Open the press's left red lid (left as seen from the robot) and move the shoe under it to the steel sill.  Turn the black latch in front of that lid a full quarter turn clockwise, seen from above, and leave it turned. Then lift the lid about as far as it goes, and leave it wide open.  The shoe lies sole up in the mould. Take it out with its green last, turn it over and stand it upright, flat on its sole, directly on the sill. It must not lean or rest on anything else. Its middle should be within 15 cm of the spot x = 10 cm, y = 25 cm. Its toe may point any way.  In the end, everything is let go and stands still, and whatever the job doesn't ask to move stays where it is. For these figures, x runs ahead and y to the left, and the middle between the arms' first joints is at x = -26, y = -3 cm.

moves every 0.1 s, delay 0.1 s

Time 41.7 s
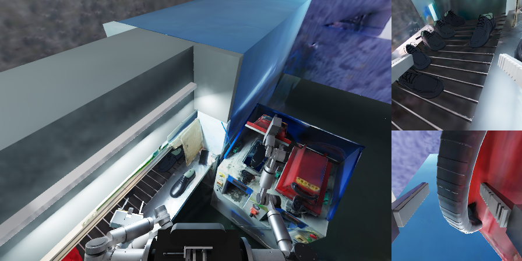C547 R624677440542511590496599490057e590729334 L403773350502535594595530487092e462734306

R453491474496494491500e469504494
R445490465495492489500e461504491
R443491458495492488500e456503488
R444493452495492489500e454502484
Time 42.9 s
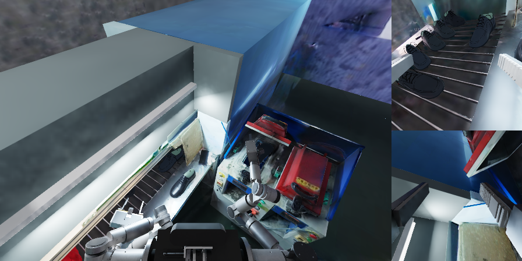C547 R577674396519516597534591478057e552729319 L403773350502535594595530487092e462734306

hold
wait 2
R501503503499500499500e501501500
R505511513496501496500e505503502
R511521525493502491500e510506504
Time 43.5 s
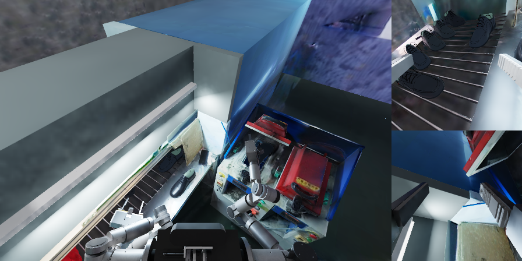C547 R577675398520518596537590475057e553730319 L403773350502535594595530487092e462734306

R518533535489504487500e516509505
R524544541485504485500e519510506
R531556545482504482500e523511506
R537566546481503481500e526514505
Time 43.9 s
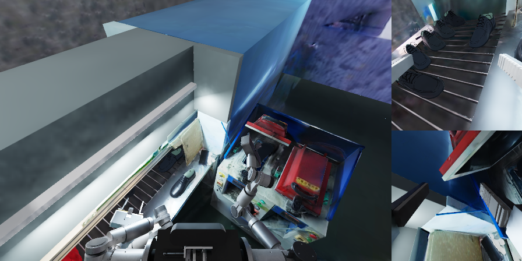C547 R585690413528530591551575459057e559733321 L403773350502535594595530487092e462734306

R542576543479502480500e529515504
R546584537478501481500e530515503
R548587529478501482500e529514502
R548587520478500484500e528513500
